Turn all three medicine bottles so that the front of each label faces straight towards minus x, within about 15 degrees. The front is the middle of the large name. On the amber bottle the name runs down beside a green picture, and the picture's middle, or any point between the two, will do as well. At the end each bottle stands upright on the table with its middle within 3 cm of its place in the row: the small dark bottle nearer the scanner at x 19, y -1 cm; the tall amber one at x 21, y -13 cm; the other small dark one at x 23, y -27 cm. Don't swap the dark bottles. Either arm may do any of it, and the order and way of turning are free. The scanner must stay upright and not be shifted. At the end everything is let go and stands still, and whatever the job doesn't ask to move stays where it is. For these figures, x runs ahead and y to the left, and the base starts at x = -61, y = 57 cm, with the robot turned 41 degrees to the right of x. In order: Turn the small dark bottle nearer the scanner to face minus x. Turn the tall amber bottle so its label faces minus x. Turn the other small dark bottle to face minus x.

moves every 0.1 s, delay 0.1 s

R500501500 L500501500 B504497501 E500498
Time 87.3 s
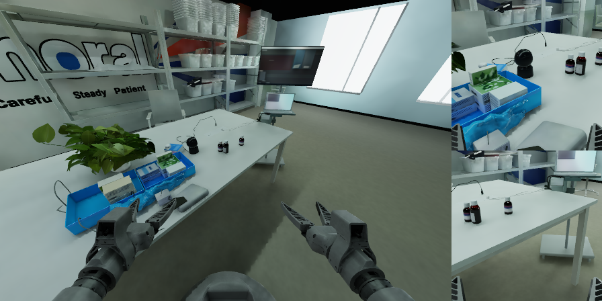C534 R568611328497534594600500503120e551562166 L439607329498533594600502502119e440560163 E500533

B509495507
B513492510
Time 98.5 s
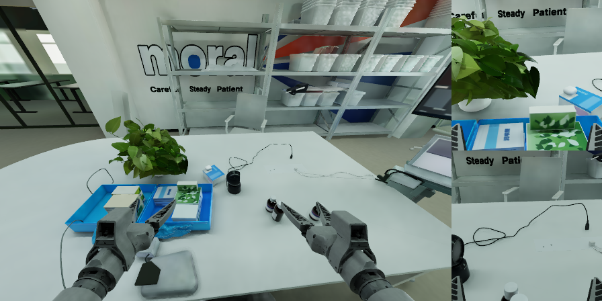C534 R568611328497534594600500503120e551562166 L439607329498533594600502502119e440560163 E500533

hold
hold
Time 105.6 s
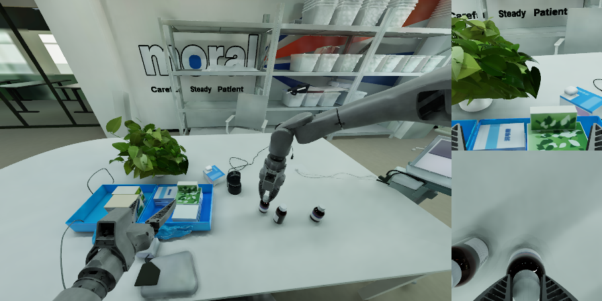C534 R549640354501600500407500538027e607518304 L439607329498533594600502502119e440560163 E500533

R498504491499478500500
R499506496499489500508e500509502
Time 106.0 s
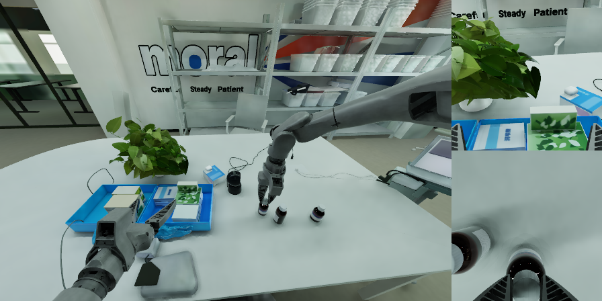C534 R548642352500600499401500511027e606519306 L439607329498533594600502502119e440560163 E500533

R502505499500500499534
R501503500500500500519
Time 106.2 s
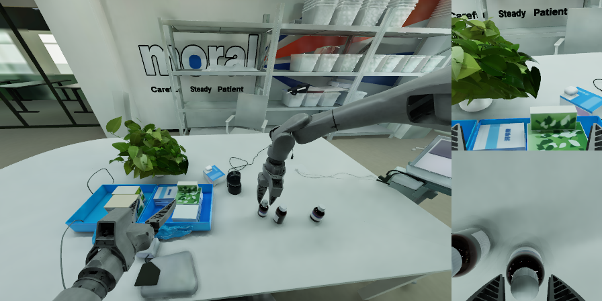C534 R548643351500600500401500511058e606520306 L439607329498533594600502502119e440560163 E500533

R501502500
hold
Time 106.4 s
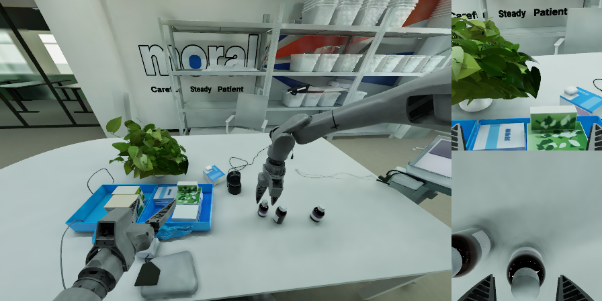C534 R548643352500600500401500511060e606520306 L439607329498533594600502502119e440560163 E500533

hold
hold
hold
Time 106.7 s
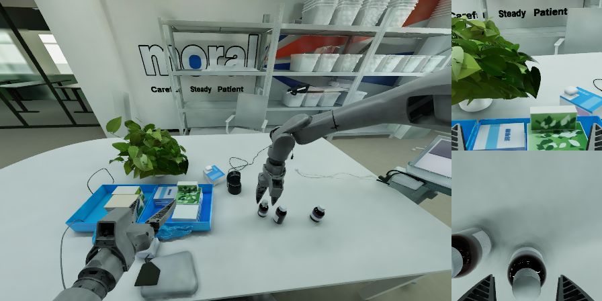C534 R548643351501600500401501511060e606520305 L439607329498533594600502502119e440560163 E500533

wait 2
R500486501500504500500
R500471501500507500500
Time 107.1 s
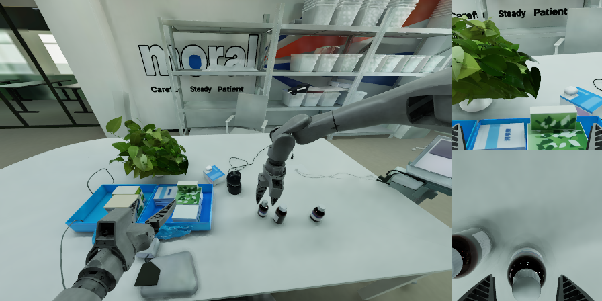C534 R548642351500600499401501511060e606520305 L439607329498533594600502502119e440560163 E500533

R507469502501523500500
R513476500501538499500
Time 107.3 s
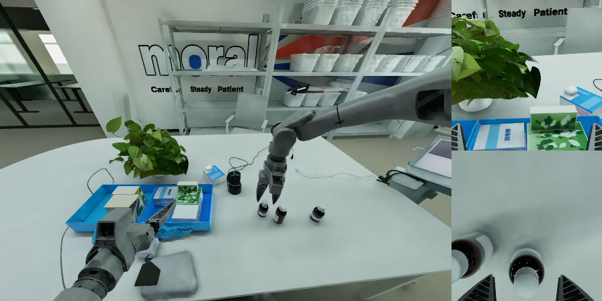C534 R548635350500600499403500526060e609517303 L439607329498533594600502502119e440560163 E500533

R524488495501543499500
R529495493501543499500
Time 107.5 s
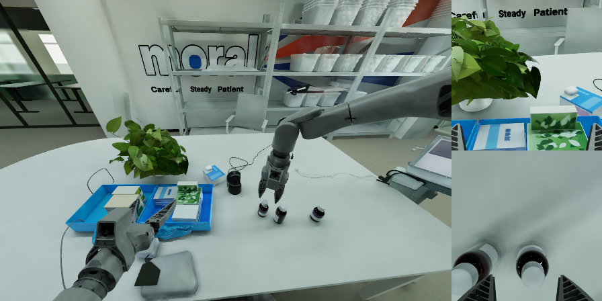C534 R551633349500600499412501547060e611516300 L439607329498533594600502502119e440560163 E500533

R532498491500542499500
R533498491500541500500
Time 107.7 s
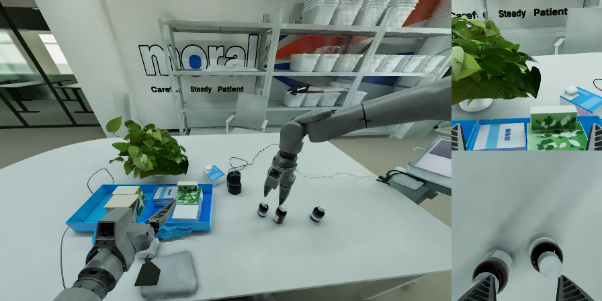C534 R556633347500600499430501572060e616516296 L439607329498533594600502502119e440560163 E500533

R524498494500530500500
R517498496500519500500
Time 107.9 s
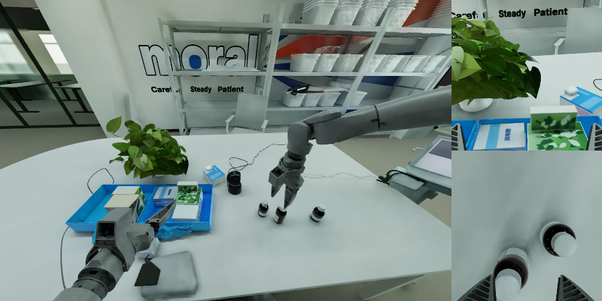C534 R562633345500600499451501587060e619517292 L439607329498533594600502502119e440560163 E500533

R508499499501509500500
R503499500500503500500
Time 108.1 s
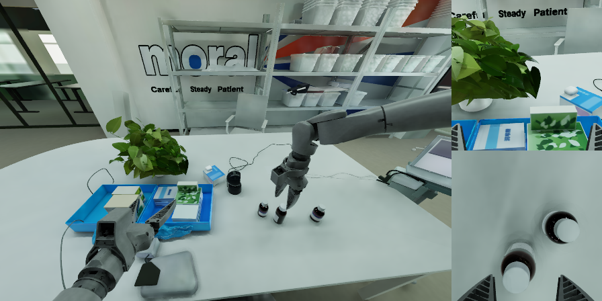C534 R565632345500600499462500592060e620517290 L439607329498533594600502502119e440560163 E500533

hold
hold
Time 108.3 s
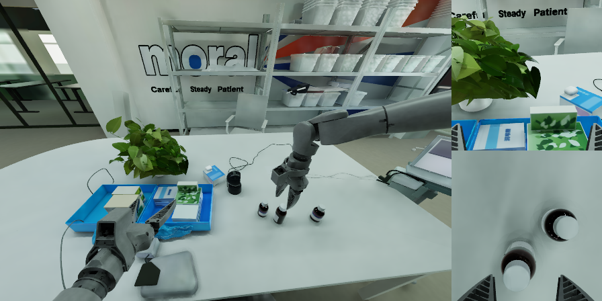C534 R565632345500600499462500593060e621517290 L439607329498533594600502502119e440560163 E500533

hold
hold
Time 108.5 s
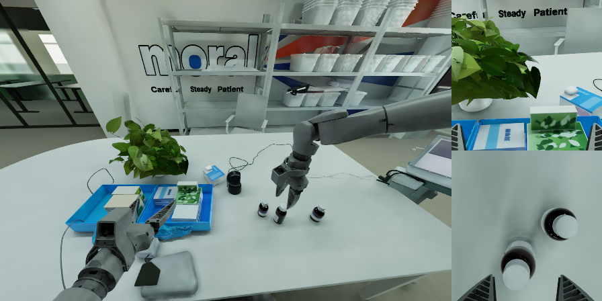C534 R565632345500600499462501593060e621517290 L439607329498533594600502502119e440560163 E500533

hold
hold
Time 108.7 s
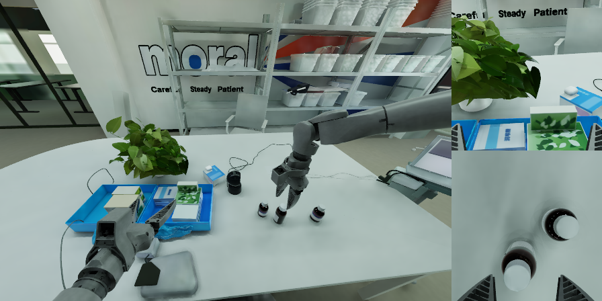C534 R565632345500600499462501593060e621517290 L439607329498533594600502502119e440560163 E500533

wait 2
R502511495
R503522491
R502522493
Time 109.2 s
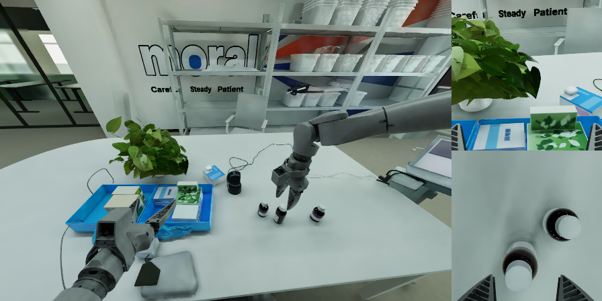C534 R565634344500600499462501593060e621518290 L439607329498533594600502502119e440560163 E500533

R501515497
R501508500501500499460
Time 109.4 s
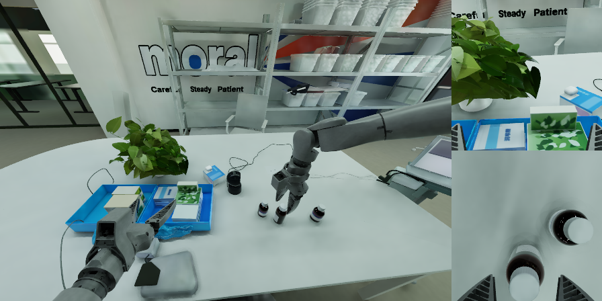C534 R565638342499600498462501593060e621519290 L439607329498533594600502502119e440560163 E500533

R502504501501500499460
R501503499500500500475
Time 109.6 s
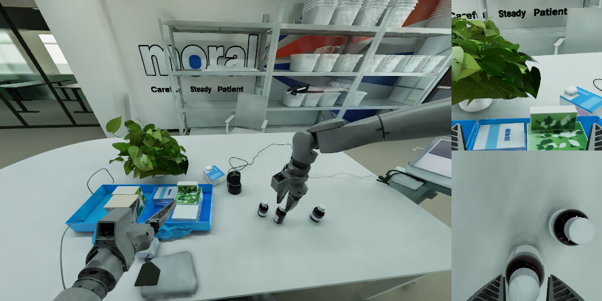C534 R565639343500600499462501593030e621520290 L439607329498533594600502502119e440560163 E500533

R501503500500500500486
R501503500500500500486
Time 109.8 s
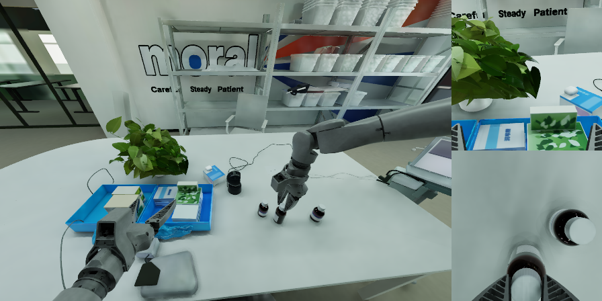C534 R565639343500600499462501593030e621520290 L439607329498533594600502502119e440560163 E500533

R501502500500500500486
R501496500
R501491500
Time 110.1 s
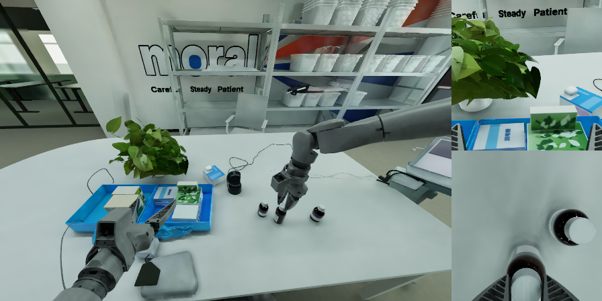C534 R566639343500600499462501593030e621519290 L439607329498533594600502502119e440560163 E500533

R500492500
R499497500
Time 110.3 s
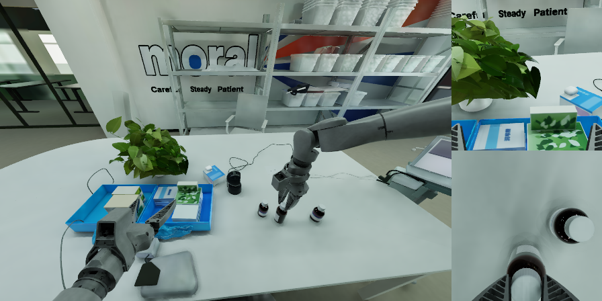C534 R566637343500600499462501593030e621519289 L439607329498533594600502502119e440560163 E500533

hold
hold
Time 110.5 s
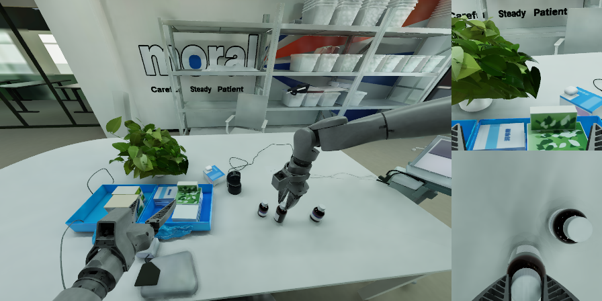C534 R566637343500600499462501593030e621519289 L439607329498533594600502502119e440560163 E500533

hold
R501500501500492500490
R503500503500484500490
R505498508500470500490
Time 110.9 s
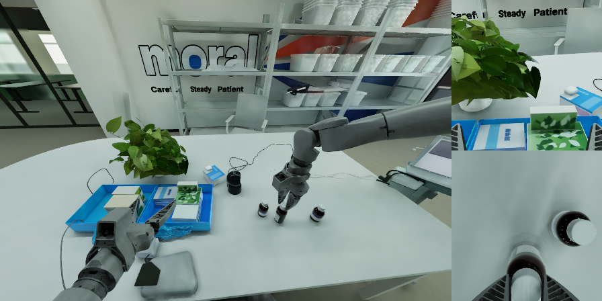C534 R566637343500600499455501589030e621519289 L439607329498533594600502502119e440560163 E500533

R507498510500458500490
R508498509500453500490
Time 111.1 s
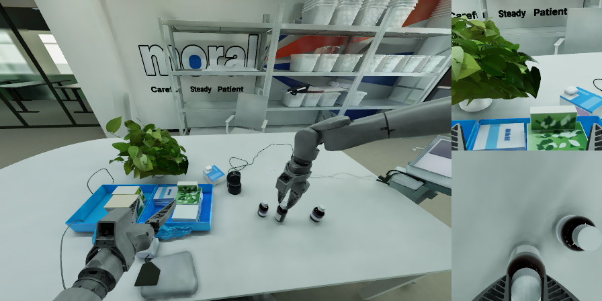C534 R567636345500600499428501570030e621518289 L439607329498533594600502502119e440560163 E500533

R508498508500453500490
R507499508500453500490
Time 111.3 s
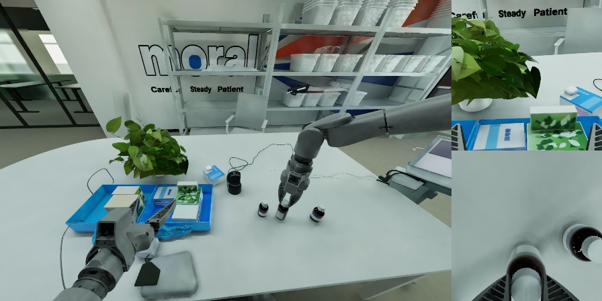C534 R570636347501600500409501541030e620517290 L439607329498533594600502502119e440560163 E500533

R506501506499453500490
R506502505498453500490e489512516
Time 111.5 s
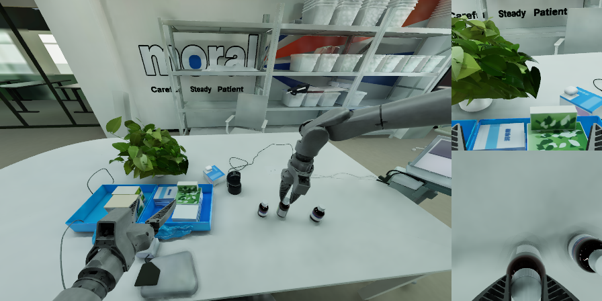C534 R571635350501600501400501508030e618518293 L439607329498533594600502502119e440560163 E500533

R507502504498453500490e490517516
R508506498497459500490
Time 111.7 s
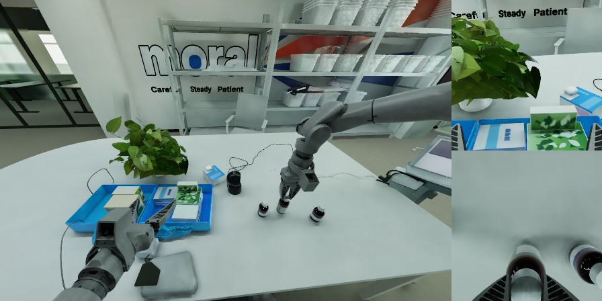C534 R572634353501600502402501481030e617519295 L439607329498533594600502502119e440560163 E500533

R507506496497464499490
R505505497498468500490
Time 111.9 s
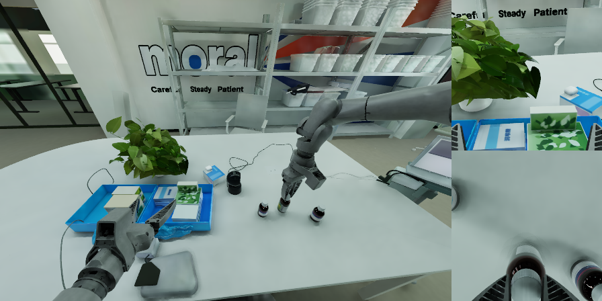C534 R574634355501600502414502448030e615523298 L439607329498533594600502502119e440560163 E500533

R504505495497470500490
R504505496497468500490e501491499
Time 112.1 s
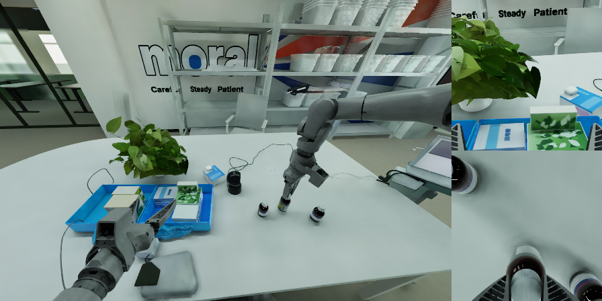C534 R575635355501600502426502432030e615524298 L439607329498533594600502502119e440560163 E500533

R504503499498465500490e502481496
R501498507500457501490e504476493
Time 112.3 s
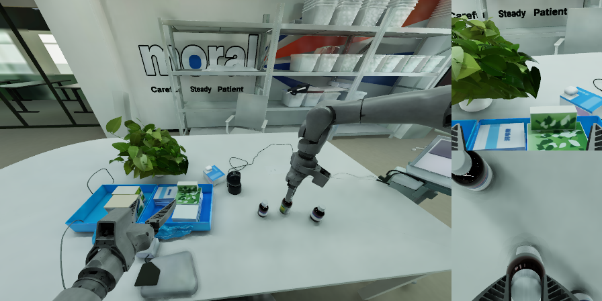C534 R577637354501600500437501422030e615523298 L439607329498533594600502502119e440560163 E500533

R500498510500452501490
R499498507500460501507
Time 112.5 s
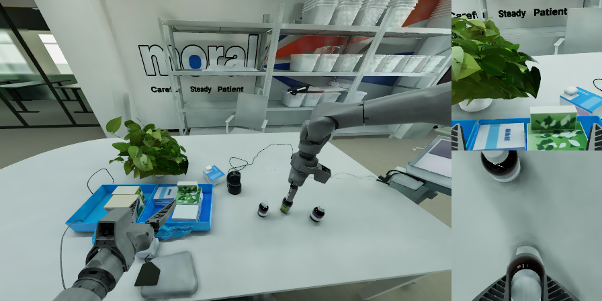C534 R578638356501600500469501405030e616519296 L439607329498533594600502502119e440560163 E500533

R498497504500472501500
R497500503500487501508
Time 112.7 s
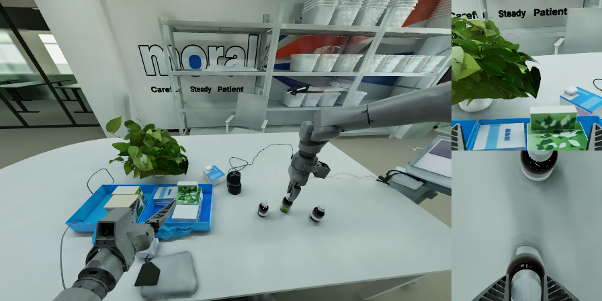C534 R578638357501600501490501401030e617517295 L439607329498533594600502502119e440560163 E500533

R497503501500496501500
R500504501500499500531
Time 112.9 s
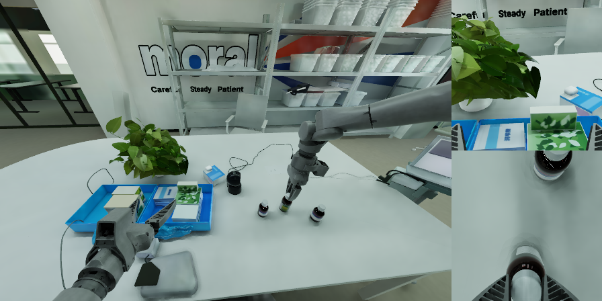C534 R577638357500600501493501400030e617516295 L439607329498533594600502502119e440560163 E500533

R500504500500500500531e497496503
R500503500500500500517e497495503
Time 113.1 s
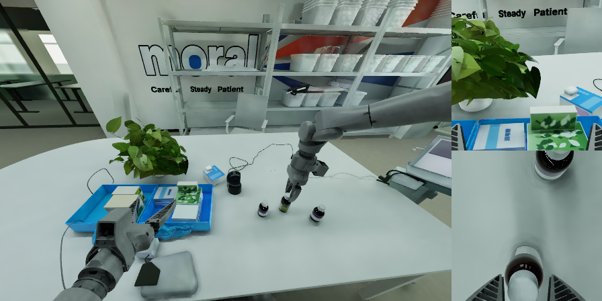C534 R578639357500600500493500400057e616516295 L439607329498533594600502502119e440560163 E500533

R499499502
hold
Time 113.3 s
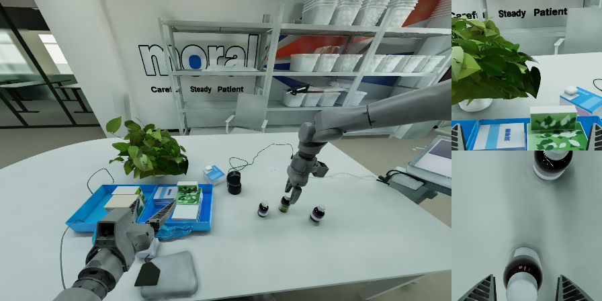C534 R578639357500600501493501400059e616515295 L439607329498533594600502502119e440560163 E500533

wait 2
R503490499500508500500
R507479498500516500500
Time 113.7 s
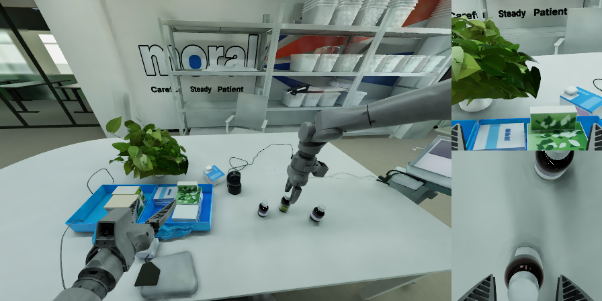C534 R578638357500600500489500401059e616514295 L439607329498533594600502502119e440560163 E500533

R525481495500529499500
R540490490500539499500
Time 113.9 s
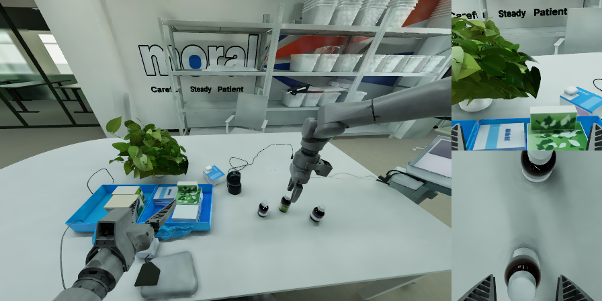C534 R580634356500600500476500403059e617514293 L439607329498533594600502502119e440560163 E500533

R551497485500542499500
R554500481499542500500
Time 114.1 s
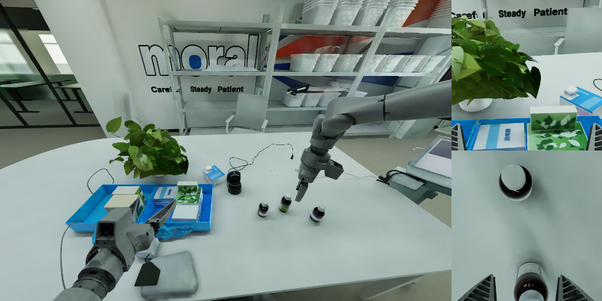C534 R591632354500600501443501418059e621517289 L439607329498533594600502502119e440560163 E500533

R554502479499541500500
R553503480499539500500
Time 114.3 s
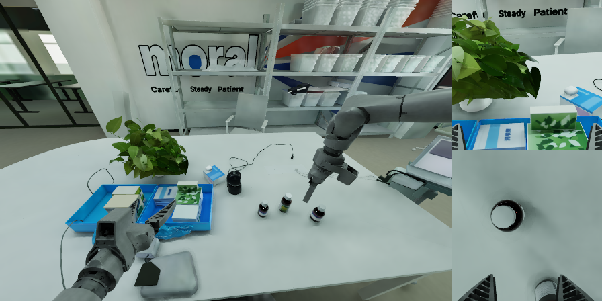C534 R601631351500600502422501438059e625521284 L439607329498533594600502502119e440560163 E500533

R540504483498527500500e508503485
R527504488499517499500e504494491
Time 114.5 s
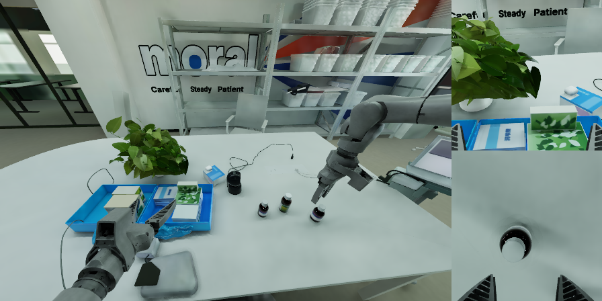C534 R608633347500600500412500453059e626523281 L439607329498533594600502502119e440560163 E500533

R511495504502507499500
R503496505
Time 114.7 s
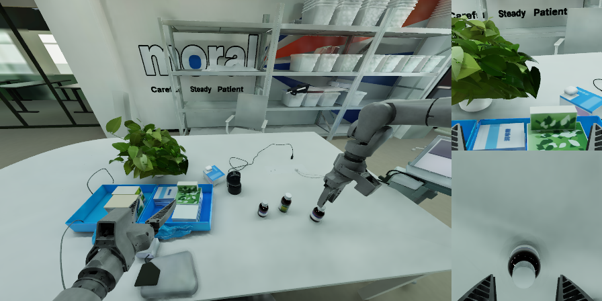C534 R613633346501600500407501462059e627522279 L439607329498533594600502502119e440560163 E500533

hold
hold
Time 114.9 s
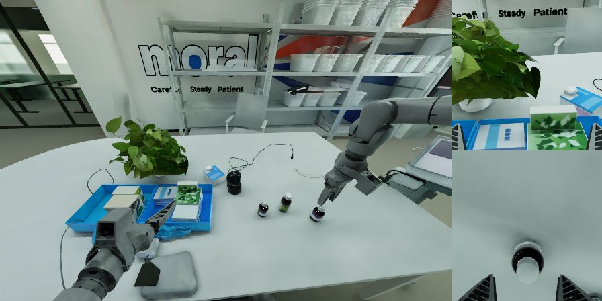C534 R613632346501600500407501462059e627522279 L439607329498533594600502502119e440560163 E500533

hold
R500509500
R499518500
R500526498
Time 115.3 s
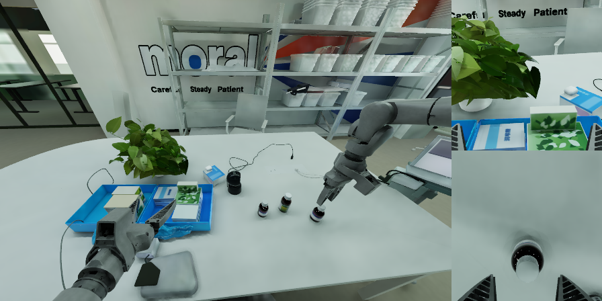C534 R613634347501600501407501462059e627522279 L439607329498533594600502502119e440560163 E500533

R500528497e497500506
R500522497e497497506
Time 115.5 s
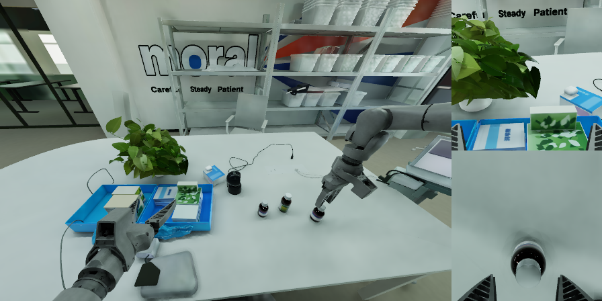C534 R613642345501600499407501462059e627523280 L439607329498533594600502502119e440560163 E500533

R499510504
R498504502500500501460
